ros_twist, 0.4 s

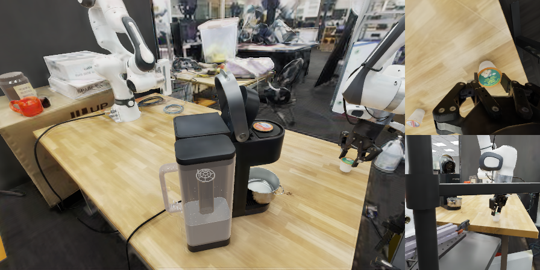R 390 -209 53, 8 17 -98, -93 36 -1, 50. Camera 259 589 527, 69 -53 -50, -62 -78 -3

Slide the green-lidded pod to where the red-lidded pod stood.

twist: {linear: {x: -0.001, y: 0.000, z: -0.007}, angular: {x: 0.00, y: 0.00, z: 0.00}}
gripper: {position: 0.010}
